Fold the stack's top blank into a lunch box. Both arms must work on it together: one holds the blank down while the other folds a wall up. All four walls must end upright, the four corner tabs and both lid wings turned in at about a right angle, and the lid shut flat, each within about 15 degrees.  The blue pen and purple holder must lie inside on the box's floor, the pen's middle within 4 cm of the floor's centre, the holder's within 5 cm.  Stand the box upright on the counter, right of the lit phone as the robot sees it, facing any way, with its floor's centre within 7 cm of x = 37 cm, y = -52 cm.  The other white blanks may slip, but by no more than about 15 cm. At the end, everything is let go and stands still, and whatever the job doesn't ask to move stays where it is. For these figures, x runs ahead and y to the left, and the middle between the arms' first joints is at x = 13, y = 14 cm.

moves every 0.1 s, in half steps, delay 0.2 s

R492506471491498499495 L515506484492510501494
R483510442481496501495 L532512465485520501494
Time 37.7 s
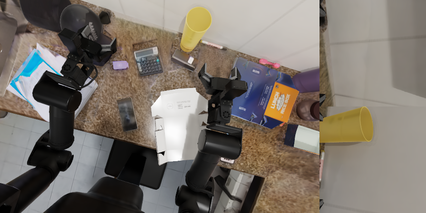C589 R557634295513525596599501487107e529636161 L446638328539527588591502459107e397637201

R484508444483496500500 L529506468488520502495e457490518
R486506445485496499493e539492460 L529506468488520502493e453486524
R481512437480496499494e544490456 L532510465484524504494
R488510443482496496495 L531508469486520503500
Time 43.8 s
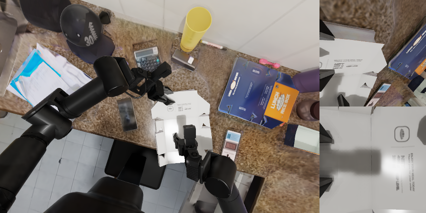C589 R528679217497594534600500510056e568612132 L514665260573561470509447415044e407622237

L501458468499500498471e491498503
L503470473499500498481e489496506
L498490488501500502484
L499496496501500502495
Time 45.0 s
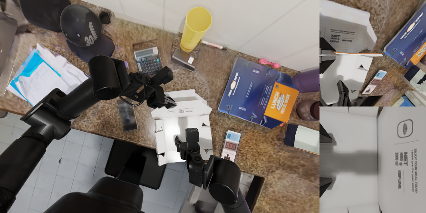C589 R529675214496594533600501509056e570608130 L515654253574560469508447416003e406622237

R476472445515500499500 L533490503502500487498
R458486439511500502500 L532496499500502487498
R460494449509500501500 L528496496498502490498
R463498458507500502500 L526498495499502492498
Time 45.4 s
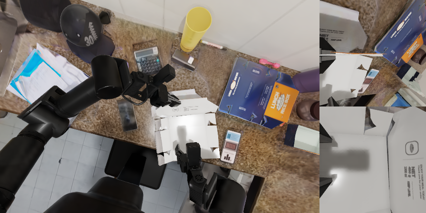C589 R529666206497592540600499510056e570598118 L519652254578555471505448415003e405620239

R475498473 L517494494
R481498477503500501500 L517500494
R483496483506500500500e500470483 L520502497
R477498479e503468486 L522500496e511488513
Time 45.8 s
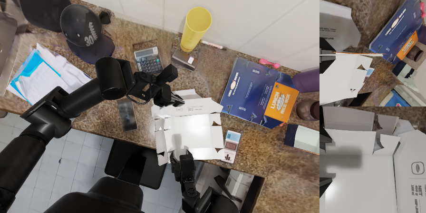C589 R523666198497590544600498510056e565593107 L523652255581551470502447415003e407621238

R480500480501498502500 L519498495e507488514
R486498486504500501500 L515502499
R484496487 L515502499
R484498485503500501500 L516500496
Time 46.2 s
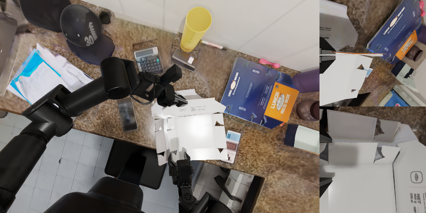C589 R521665195498588548600497509056e565588104 L527652255581551470502447415003e409619240

R488496490e511478502 L515502494
R488498490e513482506 L509500495
R494498496 L504500494e498494507
L502500495e496494508
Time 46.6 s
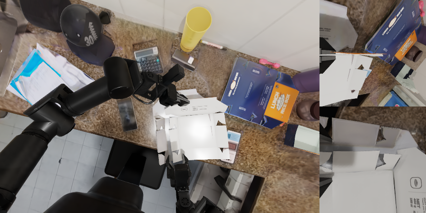C589 R518665193498587550600497509056e565585103 L529653255581551470502447415003e411619240

hold
hold
hold
hold
